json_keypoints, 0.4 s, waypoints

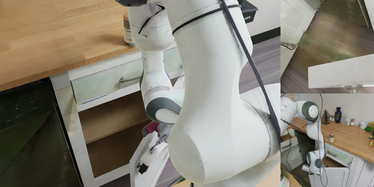R 265 35 -305, 0 52 -85, 47 -75 -46, 29. Camera -171 270 595, 61 -30 -73, -45 -89 0
{"arm": {"points": [264.9, -27.1, -202.7, 253.8, 53.8, -294.0, 277.1, 16.8, -316.4]}}

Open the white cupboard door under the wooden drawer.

{"arm": {"points": [221.1, -81.0, -198.1, 185.1, -17.2, -295.7, 211.8, -46.5, -314.7]}}
